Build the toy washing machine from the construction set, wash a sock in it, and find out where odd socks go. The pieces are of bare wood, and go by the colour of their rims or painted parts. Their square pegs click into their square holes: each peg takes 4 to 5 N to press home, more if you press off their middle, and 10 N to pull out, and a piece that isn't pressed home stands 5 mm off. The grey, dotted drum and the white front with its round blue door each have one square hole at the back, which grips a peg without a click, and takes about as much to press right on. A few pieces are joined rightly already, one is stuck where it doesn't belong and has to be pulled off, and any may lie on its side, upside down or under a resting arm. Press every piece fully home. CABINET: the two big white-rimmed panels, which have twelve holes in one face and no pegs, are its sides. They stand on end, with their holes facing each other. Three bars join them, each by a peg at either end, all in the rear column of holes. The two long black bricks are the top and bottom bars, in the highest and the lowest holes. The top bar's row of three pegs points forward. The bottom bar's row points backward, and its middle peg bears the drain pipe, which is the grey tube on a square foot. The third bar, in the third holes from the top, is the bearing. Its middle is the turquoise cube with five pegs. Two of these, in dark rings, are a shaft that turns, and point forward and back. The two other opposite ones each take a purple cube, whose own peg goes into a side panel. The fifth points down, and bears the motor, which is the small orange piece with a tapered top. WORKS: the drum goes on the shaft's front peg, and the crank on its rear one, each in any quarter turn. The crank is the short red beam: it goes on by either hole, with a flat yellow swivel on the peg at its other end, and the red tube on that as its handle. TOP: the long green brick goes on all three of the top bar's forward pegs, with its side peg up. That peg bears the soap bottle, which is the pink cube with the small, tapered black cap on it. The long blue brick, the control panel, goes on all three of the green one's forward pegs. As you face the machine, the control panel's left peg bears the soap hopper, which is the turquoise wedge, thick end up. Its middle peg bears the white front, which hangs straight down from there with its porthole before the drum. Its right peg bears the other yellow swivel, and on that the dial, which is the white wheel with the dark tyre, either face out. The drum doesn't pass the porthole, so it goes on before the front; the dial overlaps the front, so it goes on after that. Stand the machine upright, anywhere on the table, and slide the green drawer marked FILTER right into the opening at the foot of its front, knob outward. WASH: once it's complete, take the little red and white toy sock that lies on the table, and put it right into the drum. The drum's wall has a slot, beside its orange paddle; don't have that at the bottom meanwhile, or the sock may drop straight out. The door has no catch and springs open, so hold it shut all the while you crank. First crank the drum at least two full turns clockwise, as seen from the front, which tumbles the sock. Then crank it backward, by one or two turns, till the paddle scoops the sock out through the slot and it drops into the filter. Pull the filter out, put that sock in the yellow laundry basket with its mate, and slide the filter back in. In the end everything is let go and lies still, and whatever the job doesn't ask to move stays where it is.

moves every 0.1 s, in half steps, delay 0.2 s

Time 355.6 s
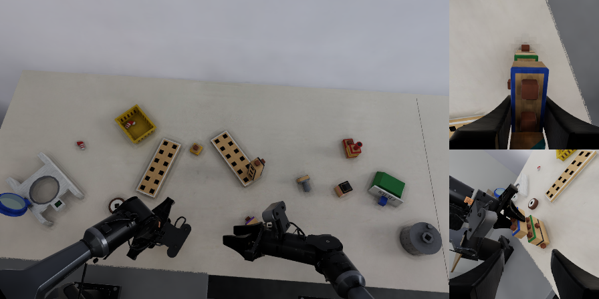C568 R501699276410537522543577548055 L455718279500600500447500415031

L497520494
L493520493
L493518493
L493516493
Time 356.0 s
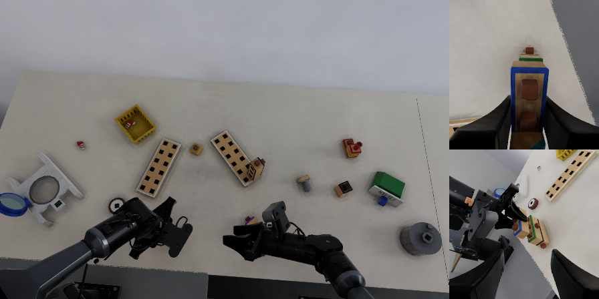C568 R501699276410537522543577548055 L456719280502600501447502415031

L493514493
L493514493
L493512493
L493512493
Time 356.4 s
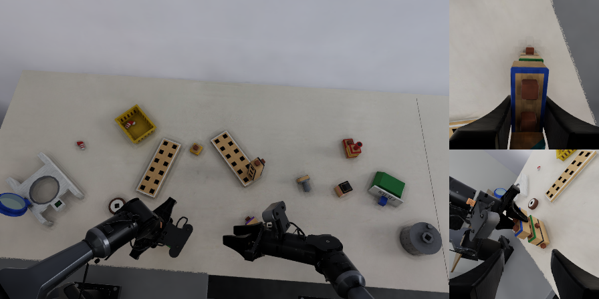C568 R501699276410537522543577548055 L456720280502600501447502415031

L493512493496498504490
L493512493
L493512493
L493512493
L493512493
L494508494
L496506496
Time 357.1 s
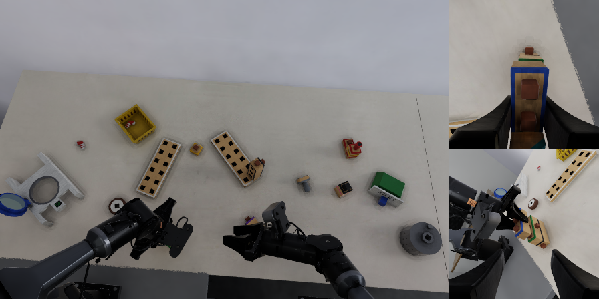C568 R501699276410537522543577548055 L456720279501600501448501415031

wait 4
L497502500
L493502501
L494504503
L496504501
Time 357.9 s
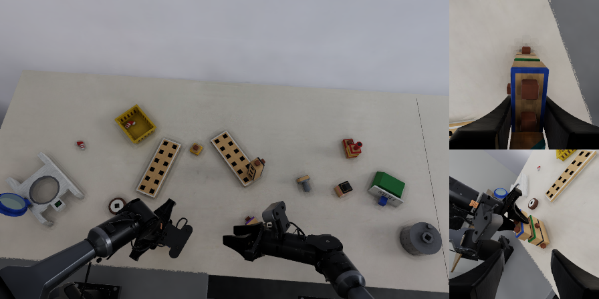C568 R501699276410537522543577548055 L455721279500600499448499415031

L497504503
L497504503
L499504501
L497504500
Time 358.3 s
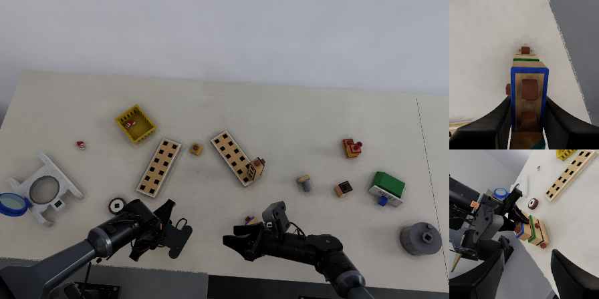C568 R501699276410537522543577548055 L455722278500600500448500415031

L497504500
L496506501
L496506501
L497506500
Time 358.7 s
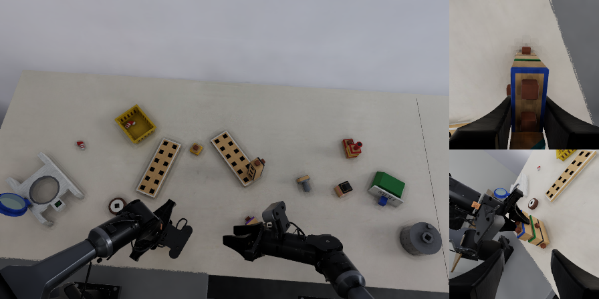C568 R501699276410537522543577548055 L455722279500600500448500415031

L497504500
L497502500
hold
hold
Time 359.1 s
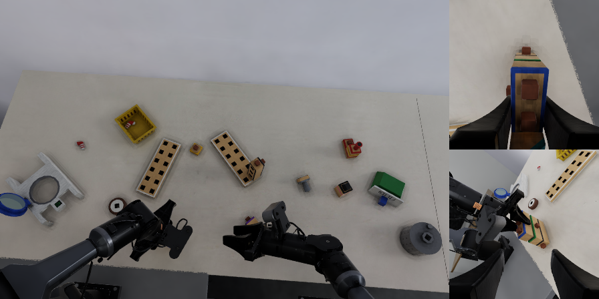C568 R501699276410537522543577548055 L455723279500600500448500415031

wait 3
L493510493496500501490
L487518487493500504490
L483526480490502507490
L479534473490502510490
L474538470487500513490
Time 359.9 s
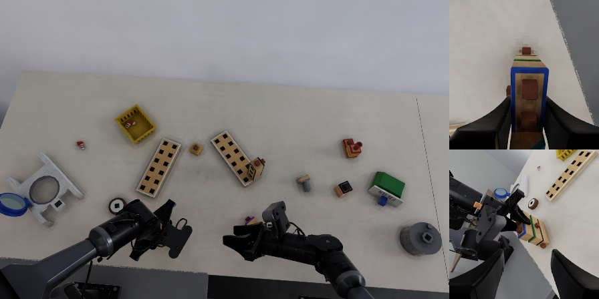C568 R501699276410537522543577548055 L455723279501600500448500415031

L472540468487500513490
L471540467486500514490
L474536470487500513490
L471536467486500514490
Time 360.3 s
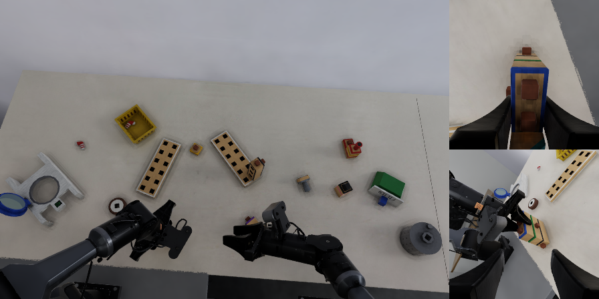C568 R501699276410537522543577548055 L455724279501600500448500415031

L468540464484500515490
L465544461484500515490
L462548458483500517490
L462546458483500517490
L462546458483500517490
L462546458481500518490
L462546458481500518490
L462546458483500517490
L462546458483500517490
L462546458481500518490
L462546458481500518490
L479526476490500510490
L496504493499500501490
L501498501501500499490
L506498506501500499490
L503500503
hold
L503500500500502500519
L503500500500502500519
L503500500500502500516
hold
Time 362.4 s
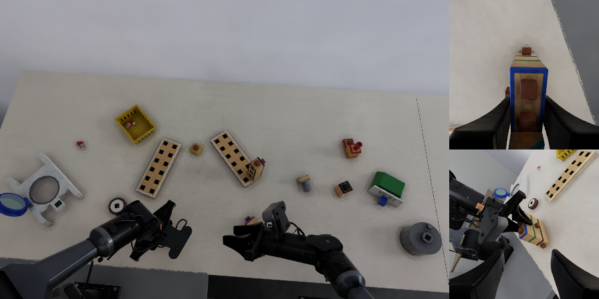C568 R501699276410537522543577548055 L455725279501600500447500415040

hold
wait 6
L500464503500498500506
L496428501500498500506
L510396521504488496500
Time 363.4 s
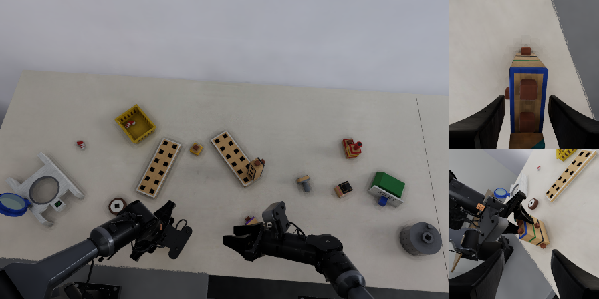C568 R501699276410537522543577548055 L455725279501600500447500415051

L523382541509476492500
L544406580513454485500
L556432607516436479500
L555472617510422479500
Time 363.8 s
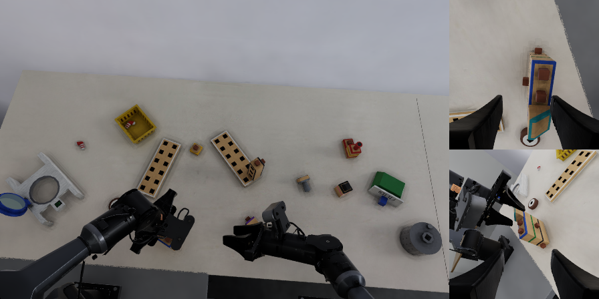C568 R501699276410537522543577548055 L459710284504600503453505412055

L551496621506416480500
L542518621502414482500
L535530619499414482500
L528542618499414482500
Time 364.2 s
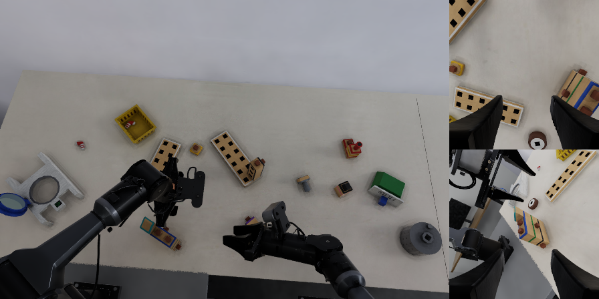C568 R501699276410537522543577548055 L468705303511599512492513401055

L524548616499414482500
L518554616499414482500
L512558616500414480500
L505562609500418480500
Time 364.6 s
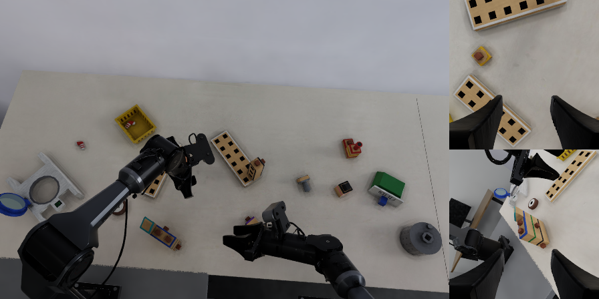C568 R501699276410537522543577548055 L473713322512598516538510408055

L501562605500420480500
L497554592499430482500
L496548579500440483500
L496526551503462489500
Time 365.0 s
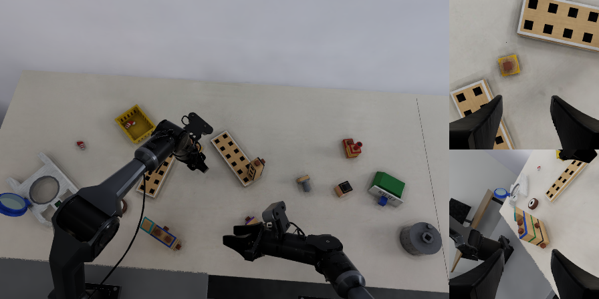C568 R501699276410537522543577548055 L474725338512597519575504434055

L500506528504480493500
L501494513504490496500
L504488510504494496500
L503488509504496496500
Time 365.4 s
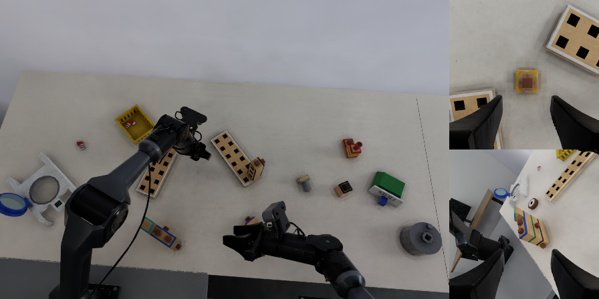C568 R501699276410537522543577548055 L473732345512597521587500450055

L503490509
L504490507
L504488507
L503490506
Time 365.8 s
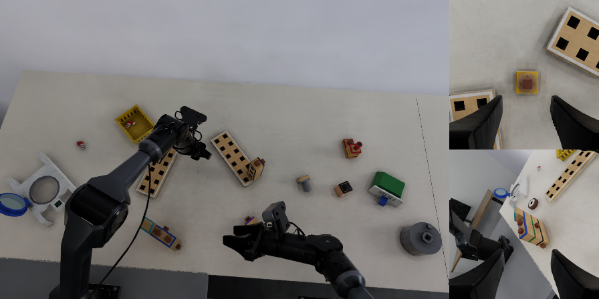C568 R501699276410537522543577548055 L473731346512597521587500451055

L503490506
L503490506
L503490506
L503490506
L503490506
L503490506
L501492504
L501492501
L503492503
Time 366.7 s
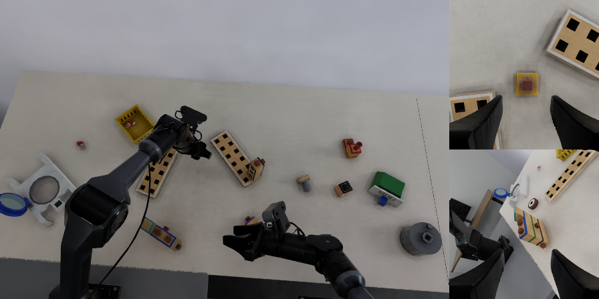C568 R501699276410537522543577548055 L473731346512597522587500451055

L503492503
L500492503
L500492503
L501492501
L501492501
L501492501
L500492503
L508508506
L514522509
L513526510
L510530510
L510528507500502500500
L508522506
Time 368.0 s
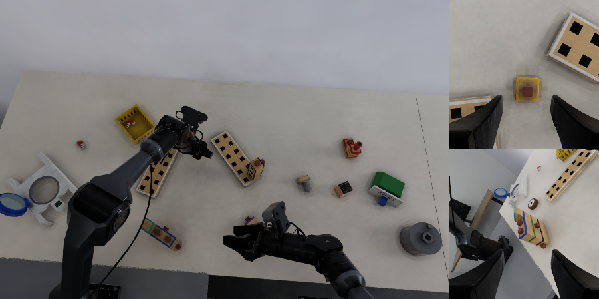C568 R501699276410537522543577548055 L474734348513596523588500452055

L510518504
L510518504
L510518504
L507518504
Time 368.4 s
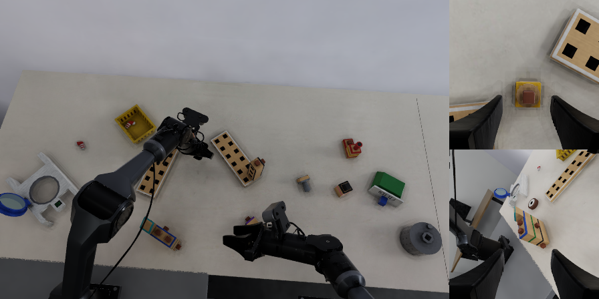C568 R501699276410537522543577548055 L474737348513597523588500452055

L507514504
L507514504
L506510503
L507506502
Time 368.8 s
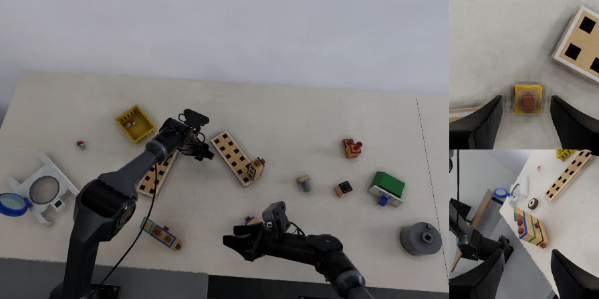C568 R501699276410537522543577548055 L475740349513597523588500452055

L506502500
L506502500
L506502500
L506502500
L506502500
L506502500
hold
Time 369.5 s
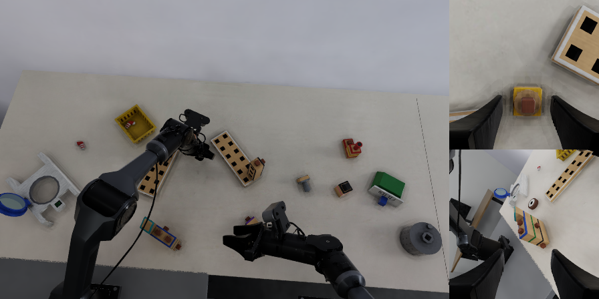C568 R501699276410537522543577548055 L475741349513596523588500452055

hold
hold
hold
L499500501500500500460
L500500500500500500460
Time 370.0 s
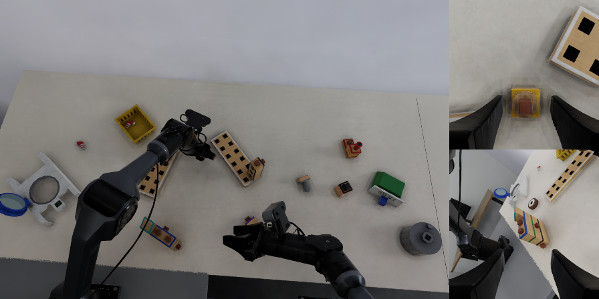C568 R501699276410537522543577548055 L476741349513596523587500451055

L500500500500500500460
L499500499500500500471
L499500499500500500471
L499500499500500500471
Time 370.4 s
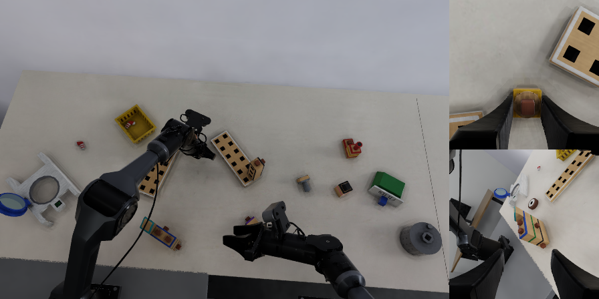C568 R501699276410537522543577548055 L476741349513596523587500451030

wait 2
L497470491499504501490
L497440486499508501490
L495424455497528506490
L495418426494546508490
L494424399493564510490
L492428382490572510490
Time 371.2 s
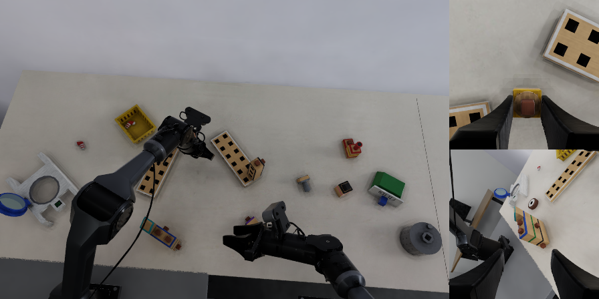C568 R501699276410537522543577548055 L475733346513597522583501444030

L486432374491578508490
L485436372493578507490
L481444371494578503490
L478448368493578501490
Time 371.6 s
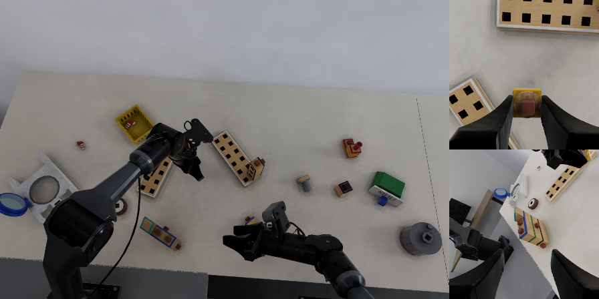C568 R501699276410537522543577548055 L474721329516598513555502417030

L475454365494580500490
L474458364493580498490
L471466364494580497490
L468472364494578494490
